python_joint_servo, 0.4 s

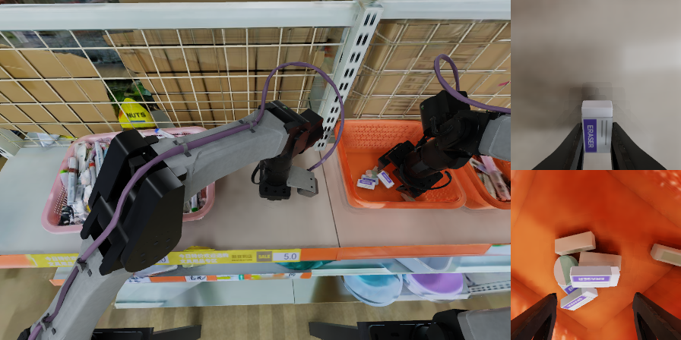R joints -6 96 59 -39 -2 50, 336 -338 61, 24 1 -97, -80 -56 -21, 58. L joints -49 142 123 -71 0 46, 316 -47 28, -1 1 -100, -100 9 1, 19. Camera 56 2 554, 53 -1 -85, -2 -100 0
right.servo_j([-0.105, 1.683, 1.027, -0.676, -0.040, 0.869])
right.gripper.move(0.058)
left.servo_j([-0.847, 2.485, 2.143, -1.243, 0.002, 0.809])
left.gripper.move(0.019)

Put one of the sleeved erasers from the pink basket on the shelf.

left.servo_j([-0.847, 2.490, 2.143, -1.243, 0.002, 0.822])
left.gripper.move(0.013)
